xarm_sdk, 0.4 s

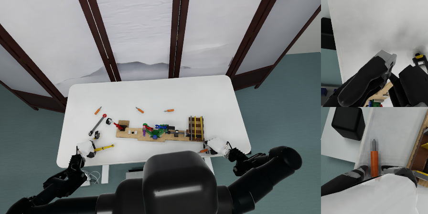R 280 -274 13, -12 48 -87, 97 26 0, 23, tips -18 141 185, -14 180 189, -25 143 149, -46 148 144, -68 151 138. L 315 375 43, 11 -47 -88, 97 22 0, 15, tips 45 122 189, 45 179 195, 49 130 149, 69 135 140, 89 138 130. Camera -7 12 1143, 47 -3 -88, -7 -100 0
right.set_servo_cartesian([280.3, -273.8, 12.7, 179.7, -29.5, 105.0])
right.set_gripper_position(203)
right.move_thumb(-18.0, 140.8, 184.9)
right.move_index(-13.6, 179.7, 188.7)
right.move_middle(-25.0, 142.7, 149.4)
right.move_ring(-46.4, 147.6, 143.6)
right.move_little(-67.7, 150.8, 138.2)
left.set_servo_cartesian([314.7, 374.8, 43.4, 179.8, 28.7, 102.9])
left.set_gripper_position(127)
left.move_thumb(44.5, 122.3, 188.8)
left.move_index(45.5, 178.8, 194.6)
left.move_middle(49.4, 130.4, 148.5)
left.move_ring(69.4, 134.5, 140.3)
left.move_little(89.4, 138.0, 129.5)

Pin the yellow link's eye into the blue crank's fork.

right.set_servo_cartesian([279.5, -271.8, 5.6, 179.6, -29.7, 105.2])
right.set_gripper_position(266)
right.move_thumb(-18.0, 141.0, 184.9)
right.move_index(-13.6, 179.6, 188.7)
right.move_middle(-25.0, 142.7, 149.3)
left.set_servo_cartesian([314.7, 374.8, 43.4, 179.9, 28.7, 103.0])
left.set_gripper_position(0)
left.move_index(45.5, 178.5, 194.6)
